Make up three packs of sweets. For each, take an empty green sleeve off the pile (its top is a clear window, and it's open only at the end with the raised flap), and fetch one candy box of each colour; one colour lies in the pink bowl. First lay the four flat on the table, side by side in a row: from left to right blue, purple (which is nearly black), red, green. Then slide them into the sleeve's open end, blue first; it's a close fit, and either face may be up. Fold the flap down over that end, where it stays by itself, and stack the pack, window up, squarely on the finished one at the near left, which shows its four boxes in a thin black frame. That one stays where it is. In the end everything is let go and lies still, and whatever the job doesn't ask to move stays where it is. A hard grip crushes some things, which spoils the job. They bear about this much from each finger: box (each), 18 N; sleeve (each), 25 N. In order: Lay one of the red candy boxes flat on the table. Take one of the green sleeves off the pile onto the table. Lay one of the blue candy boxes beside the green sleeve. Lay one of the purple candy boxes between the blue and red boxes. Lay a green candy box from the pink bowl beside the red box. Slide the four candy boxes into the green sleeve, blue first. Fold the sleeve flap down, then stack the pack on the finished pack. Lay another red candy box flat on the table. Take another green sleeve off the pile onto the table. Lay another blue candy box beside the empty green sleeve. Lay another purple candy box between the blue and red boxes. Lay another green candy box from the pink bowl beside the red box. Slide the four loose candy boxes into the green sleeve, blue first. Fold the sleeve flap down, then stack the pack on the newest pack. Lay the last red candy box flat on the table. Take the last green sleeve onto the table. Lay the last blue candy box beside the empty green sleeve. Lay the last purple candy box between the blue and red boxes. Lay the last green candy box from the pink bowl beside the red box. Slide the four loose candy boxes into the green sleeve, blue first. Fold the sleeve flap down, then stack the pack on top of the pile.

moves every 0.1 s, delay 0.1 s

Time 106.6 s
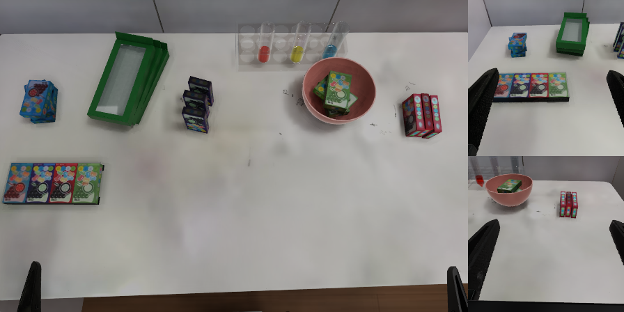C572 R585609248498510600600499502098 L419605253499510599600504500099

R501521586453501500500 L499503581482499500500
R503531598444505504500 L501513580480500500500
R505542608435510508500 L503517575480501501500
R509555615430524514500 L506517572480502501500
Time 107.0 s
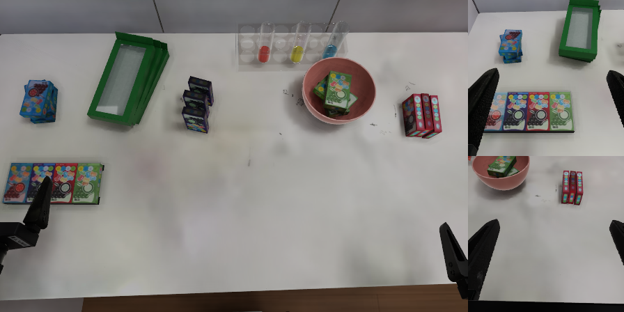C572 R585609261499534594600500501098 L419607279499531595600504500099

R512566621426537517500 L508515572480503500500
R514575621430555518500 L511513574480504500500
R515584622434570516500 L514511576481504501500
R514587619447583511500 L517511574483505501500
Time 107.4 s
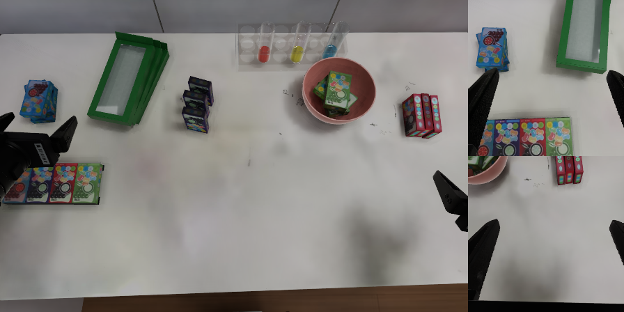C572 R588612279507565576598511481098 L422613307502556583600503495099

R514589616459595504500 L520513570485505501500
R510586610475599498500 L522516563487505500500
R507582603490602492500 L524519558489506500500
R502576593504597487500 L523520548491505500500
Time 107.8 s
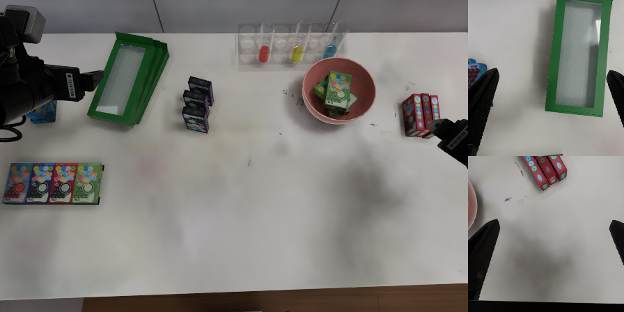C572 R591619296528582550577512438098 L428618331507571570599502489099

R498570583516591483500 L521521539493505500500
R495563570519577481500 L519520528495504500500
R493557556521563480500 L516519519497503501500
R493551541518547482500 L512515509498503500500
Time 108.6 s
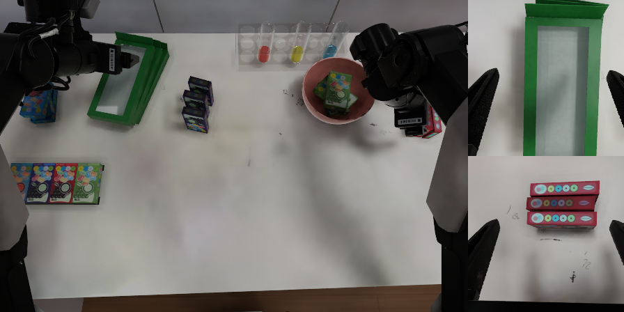C572 R591635319571568517499525403098 L438631346512579560598499481099

R500504501
hold
hold
R501503500
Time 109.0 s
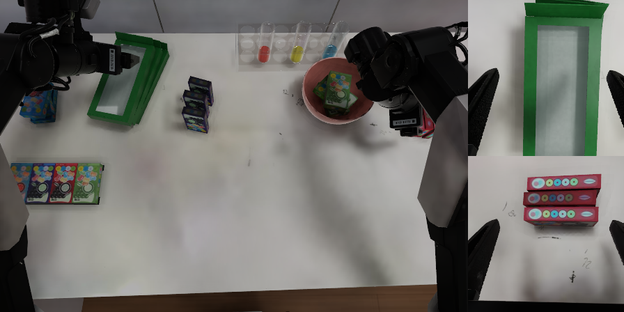C572 R591637320572568517499525403098 L438631346512579560598499481099

hold
hold
hold
hold
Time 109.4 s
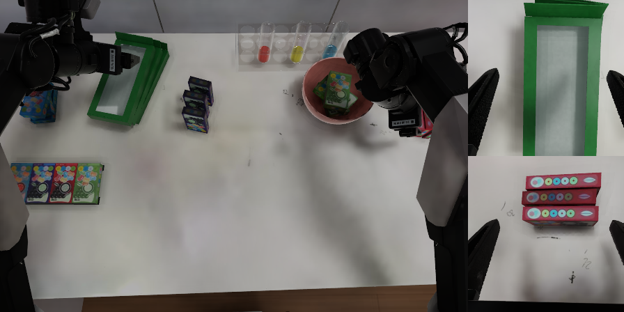C572 R591637320572568516499525403098 L438631346512579560598499481099

hold
R504510501500501502500 L502506494
R508520503501503504500 L504511488
R511523501500503503500 L505518483500501501500
R513522499 L504519484
R510517498499501501495 L502520489
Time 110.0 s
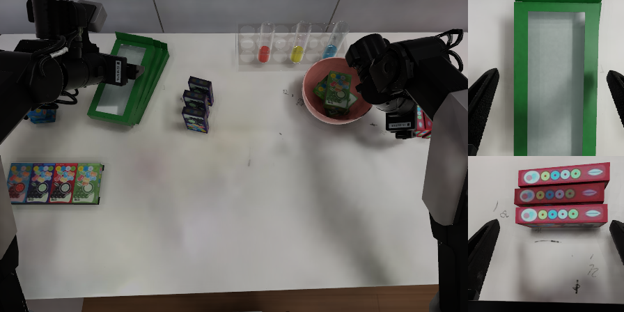C572 R593645321570570515496525403098 L440636343513578561598500480099

R507510498500501501495 L501519495
R504503500501500501491 L499514499500499500495
R502500500500500501491 L499510499500499500495
R501498500500500501492 L499506499499500500491
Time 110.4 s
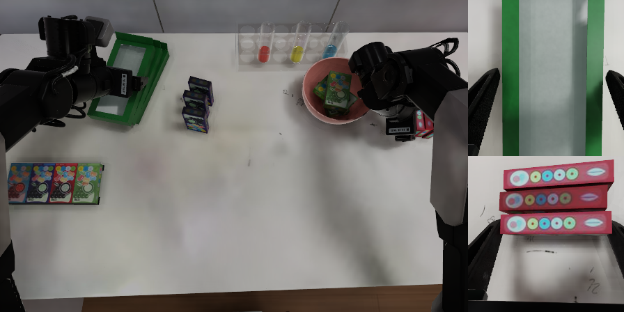C572 R595649320570570514495525403089 L440641341513578562598501479096

R500499500500500500495 L500503499499500500491
L499502500500499500491
L499502500500499500494
R500500500500500500506 L499501500500500500495
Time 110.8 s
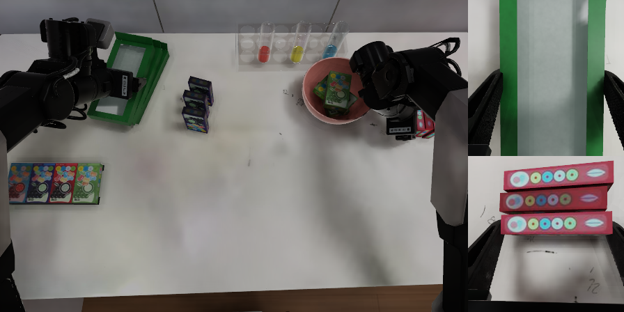C572 R595649320570570514494525403087 L440642341512578561598501479087

hold
L500496500500500500495
L500490500500500500506
L500482498500501500500
L501476498500503500500
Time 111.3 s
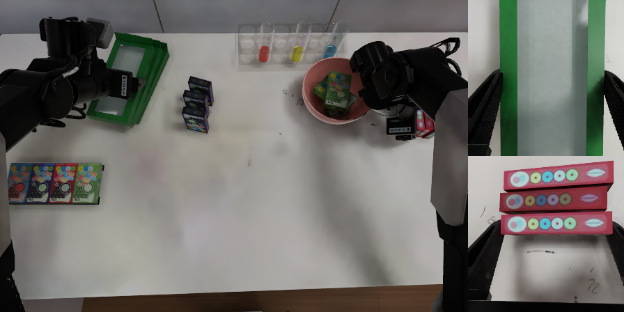C572 R595649320570570514494525403087 L440641340512579560598501479087

L504467488501508499500
L507460479502513499500
L512463460502520500500
L517471445501525500500
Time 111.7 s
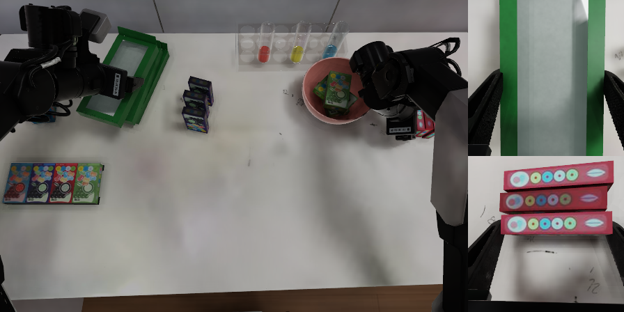C572 R595649320570570514494525403087 L443630334522579558593500464087

L519484433500530499500
L520491428500535499500
L520502426500536500500
L520508427499536500500
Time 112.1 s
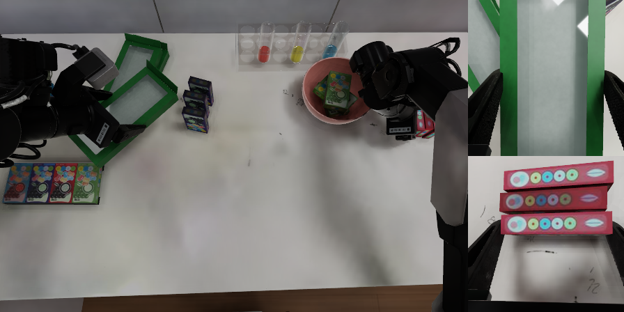C572 R595649320570570514494525403087 L452625308546578542567501426087

L519516432498534500500
L517521438498531500500
L514527447498525500500
L513530455498521500500
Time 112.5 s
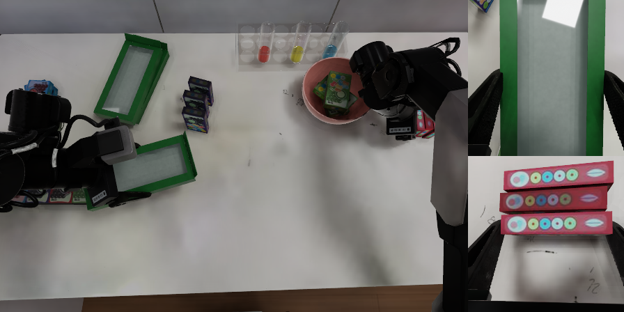C572 R595649320570570514494525403087 L460634280560579513521500402087

L509531468499516499500
L507533477499513499500
L503531487499508500500
L502528492498505500500
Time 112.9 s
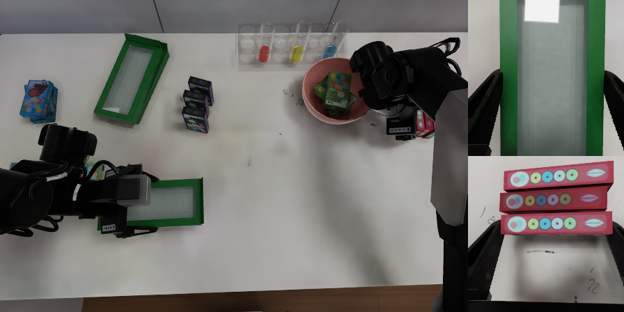C572 R595649320570570514494525403087 L463644272562578503504501400087

L501519497499503500500
L501514499
L500507500
L500503499
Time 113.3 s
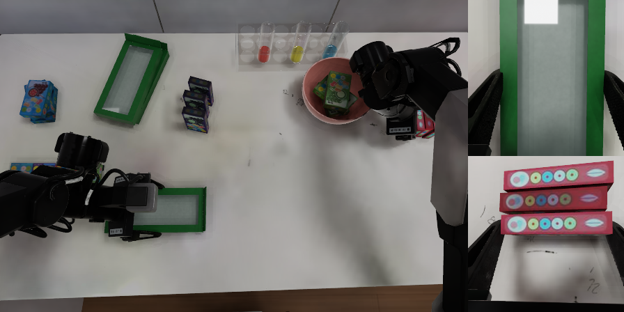C572 R595649320570570514494525403087 L463651271562579500500500400087

hold
hold
L500500499500500500514
L500500499500500500512
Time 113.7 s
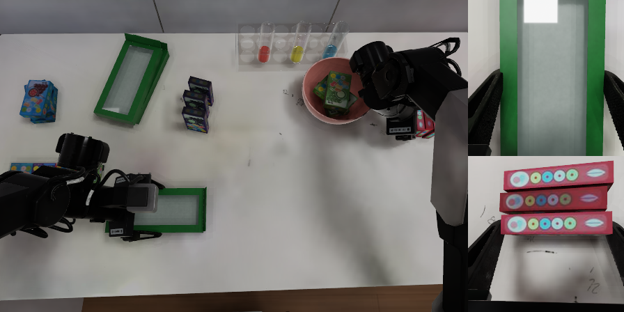C572 R595649320570570514494525403087 L463651270562579500500500400090

L500499500500500500508
hold
L500496501
L500493500
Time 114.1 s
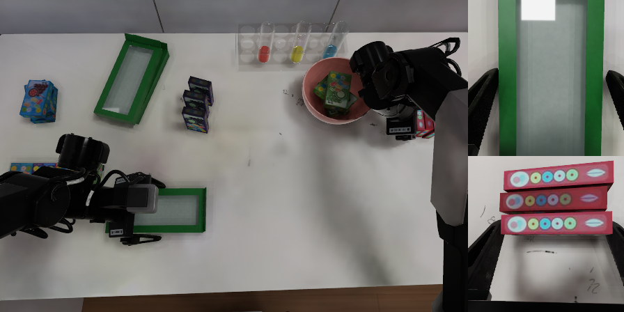C572 R595649320570570514494525403087 L463651270562579500500499400097

L500488500
L501484501
L501479503
L500476502501499500500
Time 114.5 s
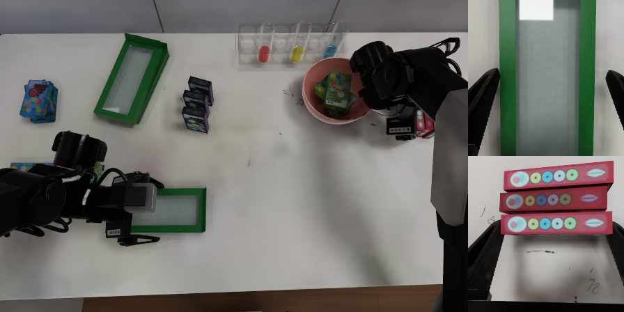C572 R595649320570570514494525403087 L463647270562579499500498400097

L494470508501494500500
L488466513501490500500
L475465524501483501495
L464467532500478501495
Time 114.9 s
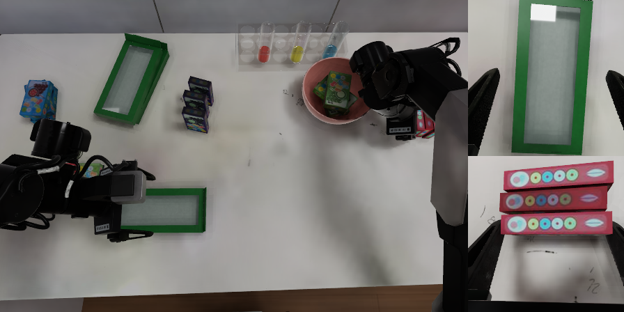C572 R595649320570570514494525403087 L460637273561579504509498400097

L453471541500471502491
L447475546500466502491
L444480548500463503491
L443485548500462503491
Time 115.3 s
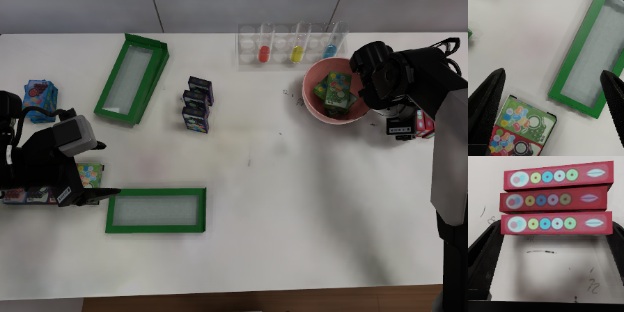C572 R595649320570570514494525403087 L439626290550581530555497417085

L444490547499463503491
L444494548499463503491
L448497545499467502491
L451499542500471502491
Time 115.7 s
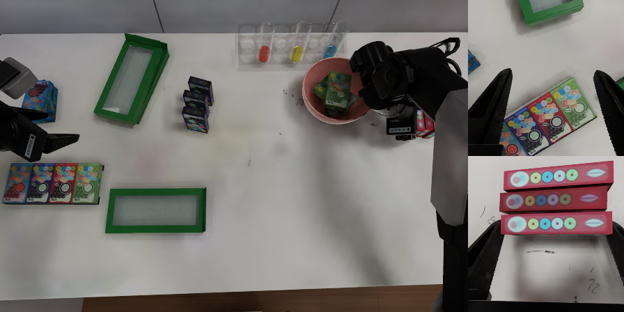C572 R595649320570570514494525403087 L420623306529583547587498450073

L456502537499476502491
L460505533499480501494
L466508528499484501500
L470511524499488501500
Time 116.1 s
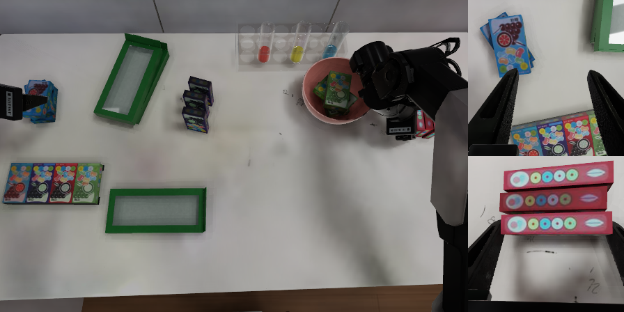C572 R595649320570570514494525403087 L404623320511584553598499481064

L479514517499491500500
L484516512499493500500
L491514507500497500500
L495511504
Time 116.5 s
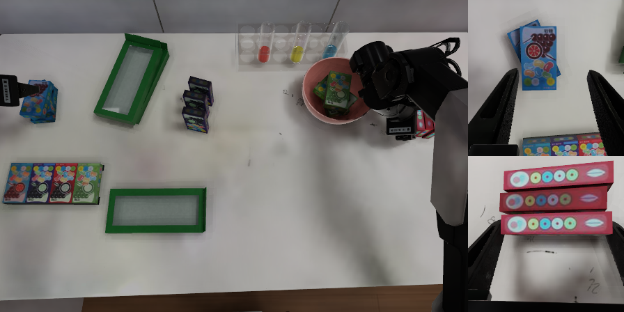C572 R595649320570570514494525403087 L396629327504585553600500492063

L497506501
L498504499
L498502500
L498501499
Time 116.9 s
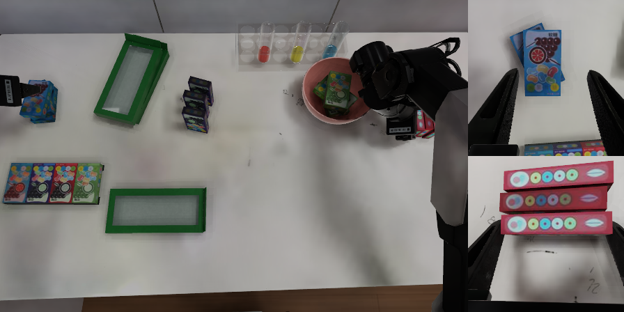C572 R595649320570570514494525403087 L396630327504585553600500492063

L498500500
L498500500
hold
hold
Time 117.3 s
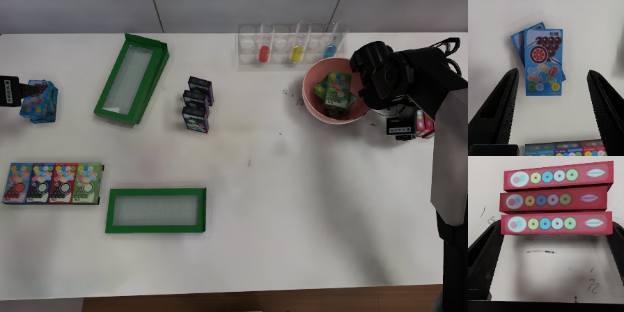C572 R595649320570570514494525403087 L395631327504585553600500492063

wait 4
L498509503
L496517505500499501500
L496526506
L497530505499499500500
L498527502
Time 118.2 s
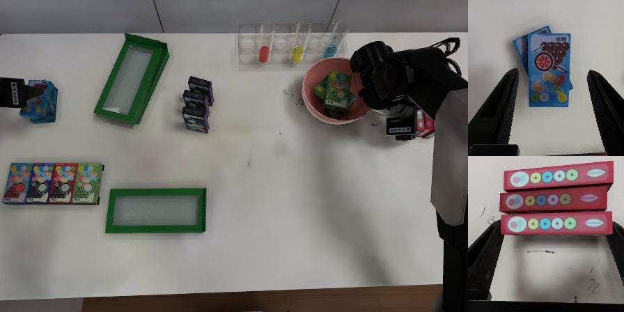C572 R595649320570570514494525403087 L394637329503584554600501493063

L499522500
L500515499500499500495
L500511499500499500495
L500506499500500500491
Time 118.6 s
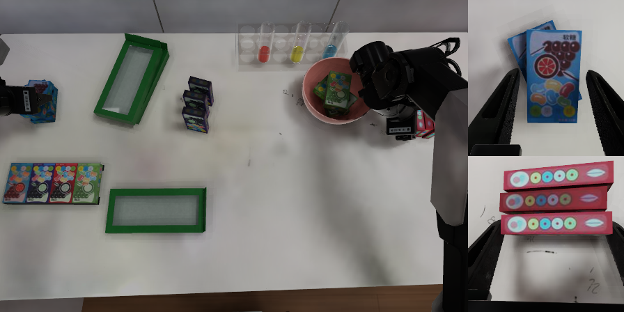C572 R595649320570570514494525403087 L394644330503584554600500494060

L500503500500500500491
L500501500500500500491
L500501500500500500491
L500501500500500500491
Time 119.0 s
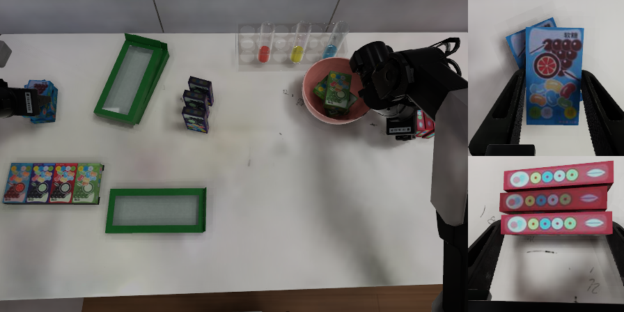C572 R595649320570570514494525403087 L394645330503584554600500494048

L500501500500500500494
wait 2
L500495500500500500495
L500490500500500500506
L505483497
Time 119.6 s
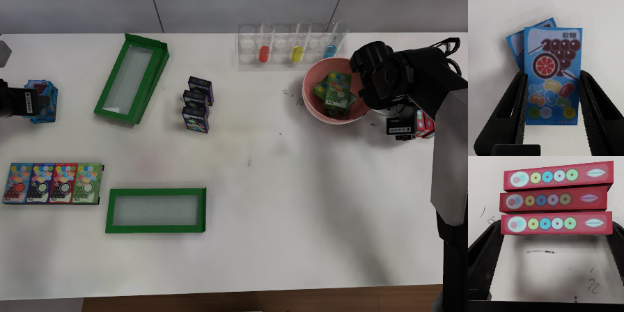C572 R595649320570570514494525403087 L394645329503585553600500494045

L508477496
L522477489
L535477484
L552483475
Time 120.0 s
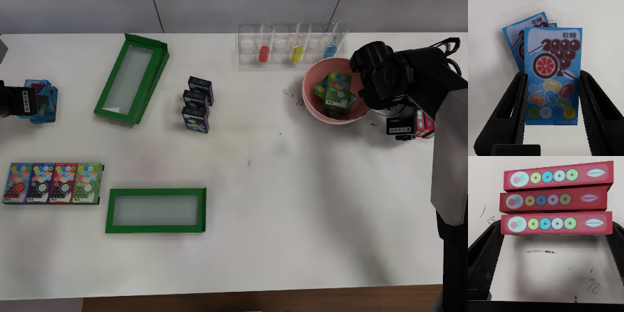C572 R595649320570570514494525403087 L398640326502585552600500496045

L559486470501500500500
L566489465
L569490464
L571493462500502500500
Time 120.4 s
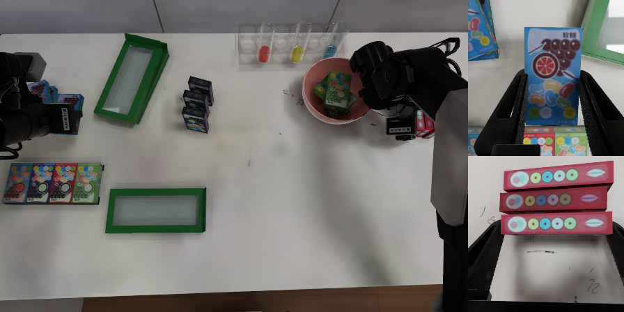C572 R595649320570570514494525403087 L420636315501585552600500498045

L571495462
L571497463500502500500
L570498463
L570500462500502500500
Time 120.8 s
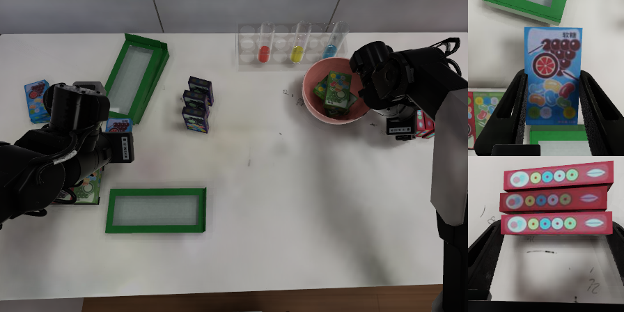C572 R595649320570570514494525403087 L447636301500585552600500500045

L570502461
L566504463
L563507465499502500500
L556508469
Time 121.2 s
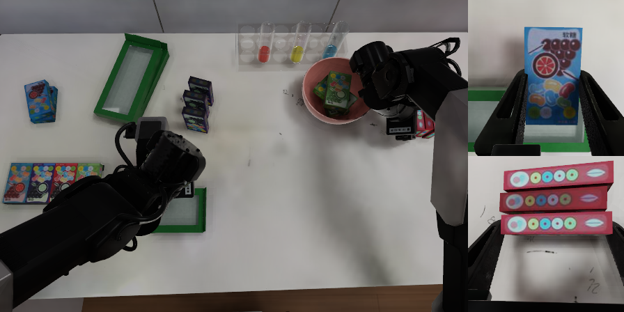C572 R595649320570570514494525403087 L475638285499586552600500502045

L552509473
L543510477
L538511479
L528512484
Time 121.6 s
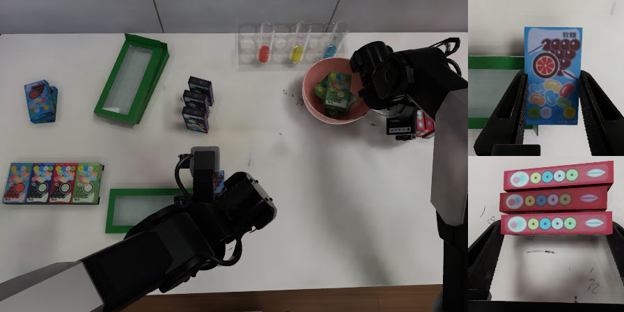C572 R595649320570570514494525403087 L490642277500586551600500501045

L521513487
L512512492
L507510497
L503504499
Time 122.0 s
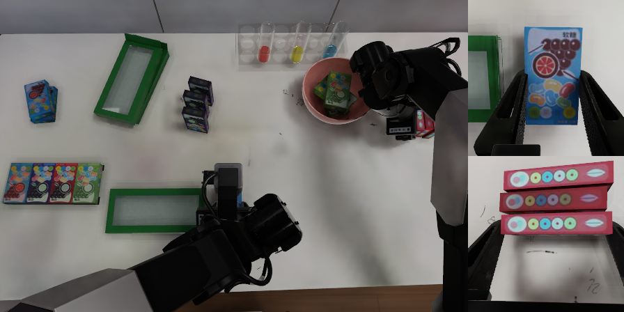C572 R595649320570570514494525403087 L497647273500586551600500500045

hold
hold
L501499499
L501499499
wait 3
L501506497
L501512495500499500500
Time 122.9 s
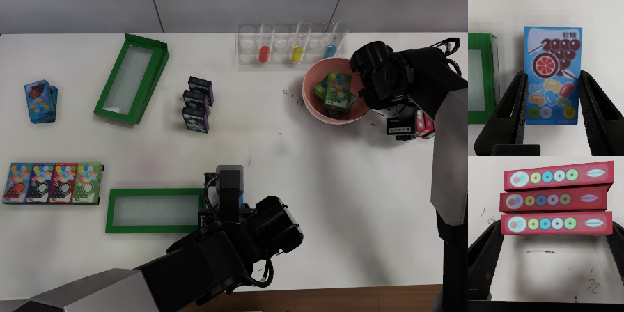C572 R595649320570570514494525403087 L498648273501586552600499500045

L500513495
L499513497
L499507499
L499503500
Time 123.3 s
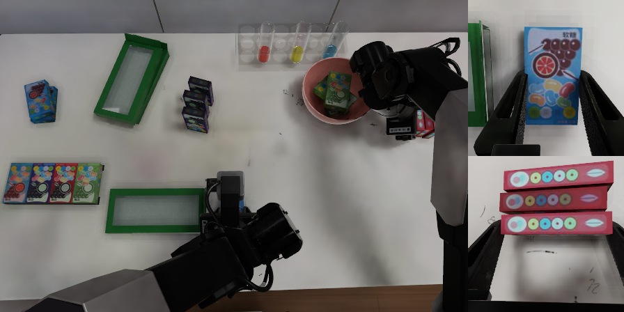C572 R595649320570570514494525403087 L498652271500586551600500501045

hold
hold
R498495499 L500501500500500500514
R497490497 L500501500500500500512
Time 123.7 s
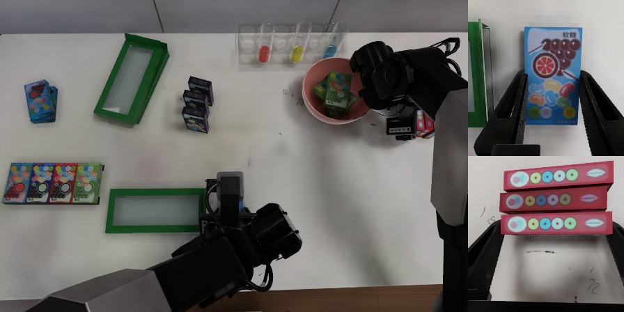C572 R595649320570570513494524403087 L498652271500586551600499501050

R493486496501499502500 L499500500500500500507
R491482494501499503500
R481480487501499507500 L500496500
R473481481501499511500 L500493500
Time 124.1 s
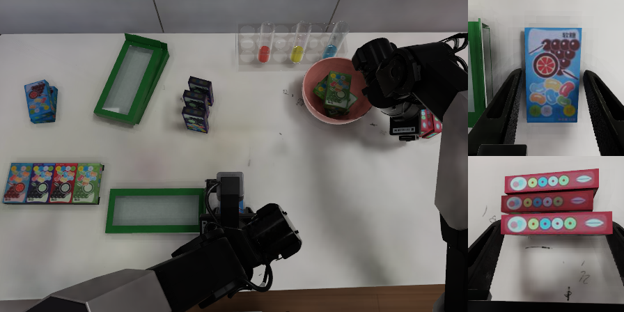C572 R592644317566574513493524403087 L497652271500586551600500501056

R462481473502498517500 L500488500
R455481468503498523500 L501485501
R447482463504498529500 L500477503503500499500
R444482459504498533500 L499473504505501498500
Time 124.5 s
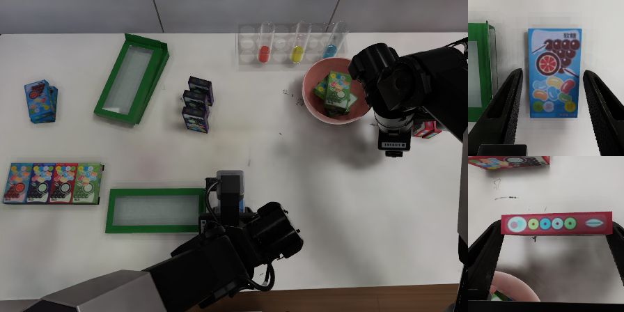C572 R578642307544589513488520403087 L497649271498586551600501501056

R443484457504497535500 L493469512510503497506
R445486458505497536500 L487467520515505497506
R450490460504498532500 L480472527518505497500
R455493462504498529500 L475479532520505497500
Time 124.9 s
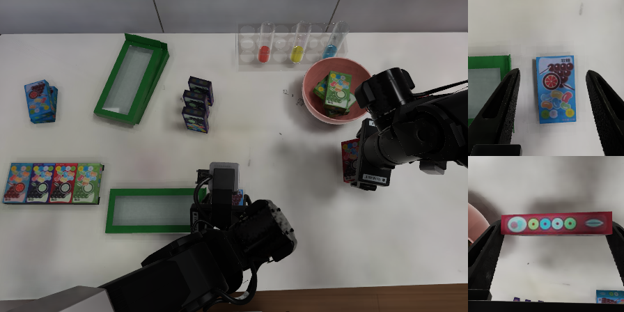C572 R553640289491598515480513403087 L494636279506574567600499493061

R459497466503497524500 L472486533521505497500
R463500468502498520500 L472490533521505497500
R467504473502498516500 L473495532519504497500
R472507476502498512500 L474499531517504497500
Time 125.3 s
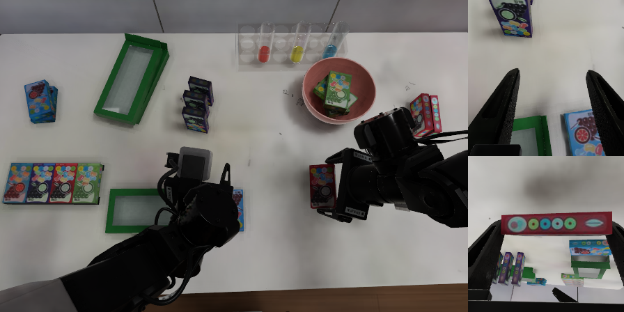C572 R539641279464592517477509403087 L486631291514553584599499484061

R479510481501498509500 L477503530514503498500
R484512485501498507500 L479509529512502499500
R491512491500499503500 L486513524508501500500
R495511494 L491516519505500500500
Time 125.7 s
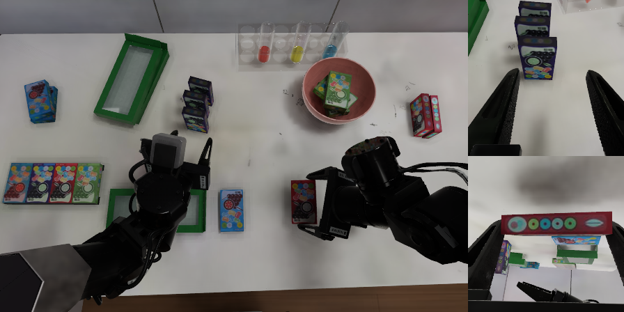C572 R532645273453587518477508403087 L479631303520533592598499479061

R497507497 L497513513
R499504498 L499512509
L500505505
L500501503
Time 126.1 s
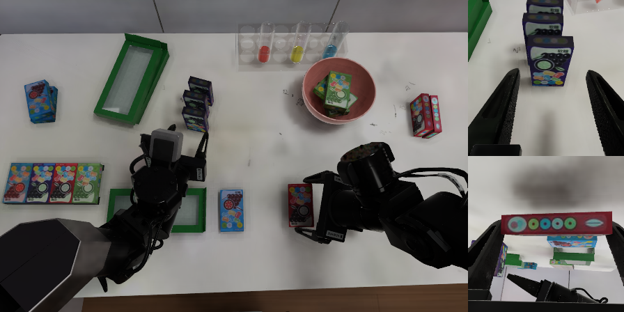C572 R531646272453586518478508403087 L477636307520531593598500479061

L501498502
L501498501
hold
hold
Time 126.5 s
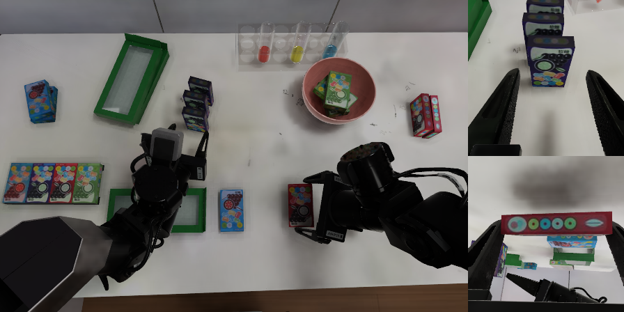C572 R531646272453586518478508403087 L478636307520531593598500479061

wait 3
R497507497499499500500 L500506506
R495514495 L501512511
R496516495 L501519515500501501500
R499514496 L502521517
R500507499 L501519515
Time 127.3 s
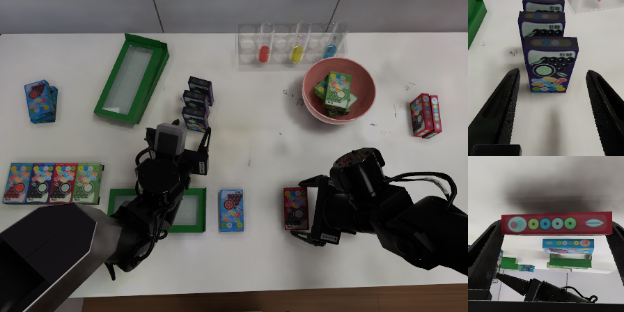C572 R529650271452586517479508403087 L478640312522530593597500477061

R501503499 L501515513
L502510509500500500495
L501507507500499500495
L501504504500500500491
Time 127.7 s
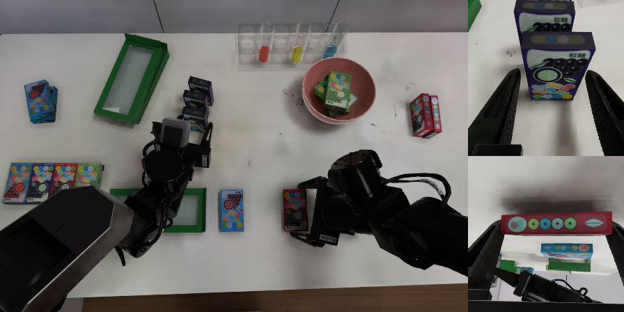C572 R530652271453587517479507403087 L479645316522531593597500477059

L500503501500500500491
L499502500500500500491
L499502500500500500491
L499502500500500500492
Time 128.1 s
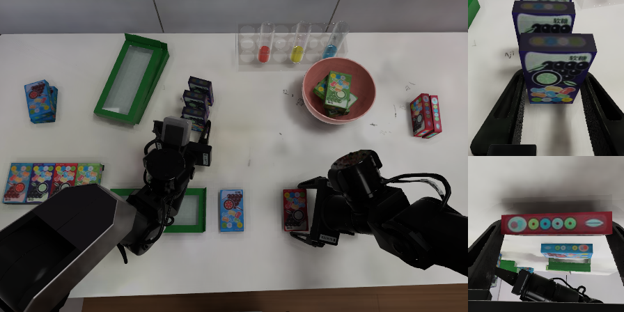C572 R530652271453587517479507403087 L479645317522530593597500477047

L499502500
hold
hold
R501502501500499500509 L500501500500499500506
R502504502
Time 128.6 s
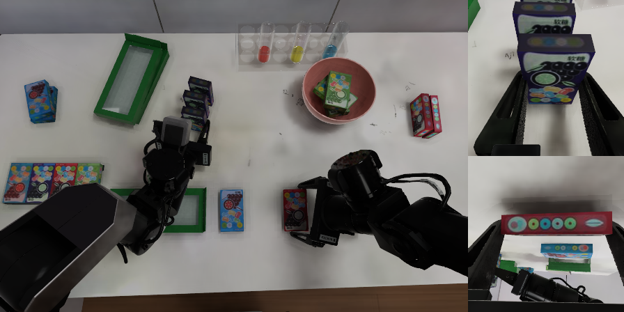C572 R530652271453587517479507402087 L479645317522529593597500477045

R502505502 L499497497
R503507501 L498492494
R503506501499501499514 L499485488497500500500
R503505500499501498512 L501480485495499500500
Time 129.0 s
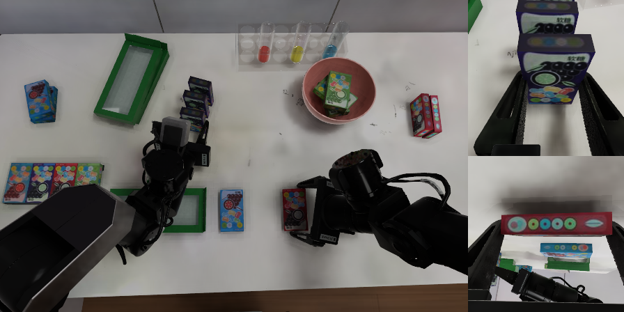C572 R530652271451586516480507402089 L478645316521531593597501478045

R502502500499500499507 L511475476491498500500
L521475468487497501500
R501497500 L529476466484498501500
R500494500 L530479468482498500500
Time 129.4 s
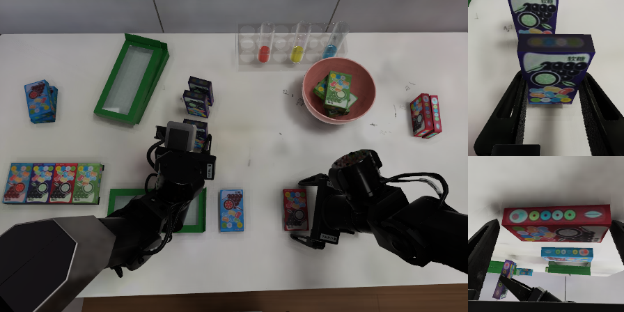C572 R530653271453587516480507402098 L482641306515549586598500482045

R499488501 L529484469481497501500
R499484501 L530485469481496501500
R500478503503498499500 L532487469480496501500
R500474504504495497500 L533490469479497501500
